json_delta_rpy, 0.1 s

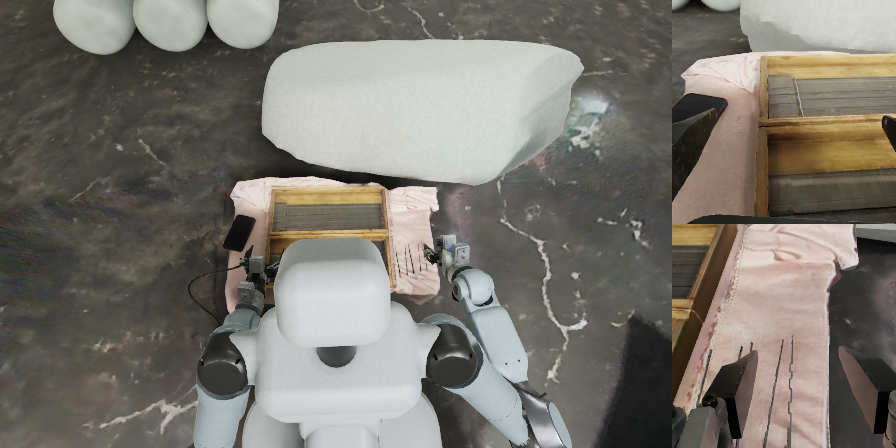R 426 -327 343, 76 12 -64, 12 -99 -4, 55. L 419 212 385, 95 -14 -27, -14 -99 2, 101. Camera -169 -9 1533, 50 0 -87, -3 -100 -2

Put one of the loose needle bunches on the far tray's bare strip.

{"right": {"position": {"x": 1.0, "y": 0.9, "z": -1.6}, "rotation": {"roll": -0.5, "pitch": 0.7, "yaw": 0.2}, "grip": 0.41}}
